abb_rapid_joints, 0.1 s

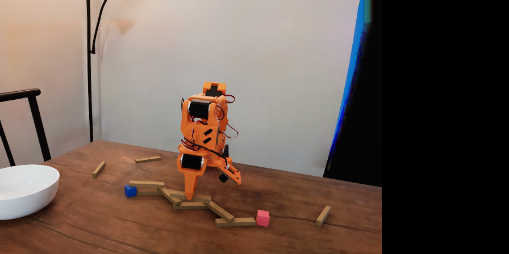R joints -2 34 -32 87 6, 259 4 55, 0 -1 -100, -100 -7 0, 11. Camera 635 88 275, -94 -23 -24, -26 96 8
MoveAbsJ [-1.8,34.2,-31.7,86.8,6.1], vmax, fine, tool0;
g_MoveTo 11.4;

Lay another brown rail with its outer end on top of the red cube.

MoveAbsJ [-15.1,34.2,-32.1,86.7,3.8], vmax, fine, tool0;
g_MoveTo 0.0;
